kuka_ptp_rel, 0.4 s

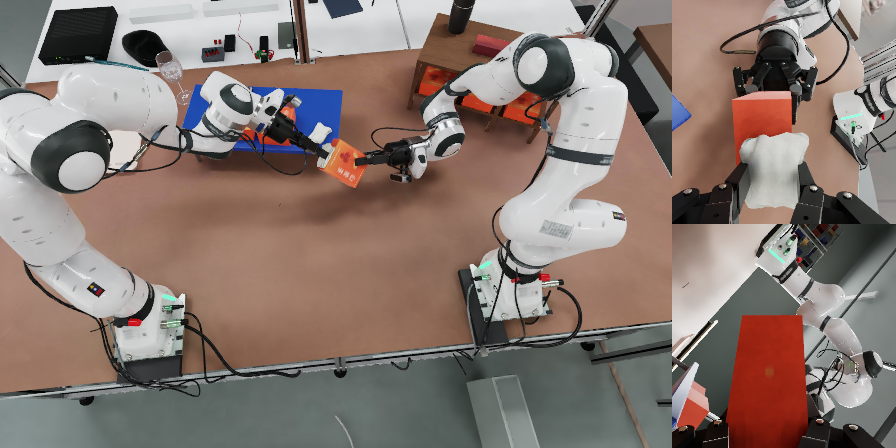R joints -11 41 29 -132 87 96 57, 345 -114 176, -22 95 20, -65 -30 70, 50. L joints -40 14 -6 -122 -76 132 64, 345 -17 228, -28 -76 -58, -66 -29 70, 42. Camera -320 -10 1136, 43 -3 -90, -10 -99 -2

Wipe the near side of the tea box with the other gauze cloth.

R: PTP_REL {A1 0.06, A2 0.06, A3 -0.05, A4 0.17, A5 -0.16, A6 -0.07, A7 0.08}
R: GRIP(10.6)
L: PTP_REL {A1 0.50, A2 6.04, A3 0.24, A4 12.17, A5 6.04, A6 -2.24, A7 -7.80}
L: GRIP(2.0)
